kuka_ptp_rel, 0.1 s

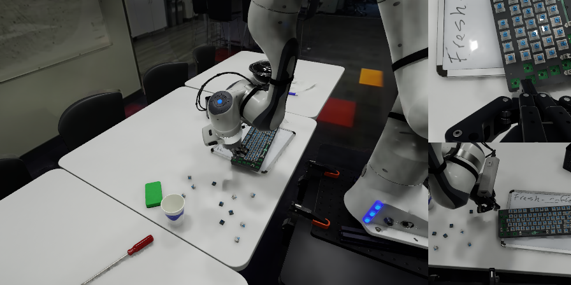R joints -4 32 -3 -134 -78 153 -14, 456 -99 84, 6 -48 -88, -98 12 -13, 2. Camera 154 567 689, 41 -68 -60, -87 -50 -2

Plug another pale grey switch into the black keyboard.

PTP_REL {A1 1.62, A2 0.64, A3 -0.27, A4 -0.46, A5 -0.70, A6 -3.61, A7 0.38}
GRIP(0.2)
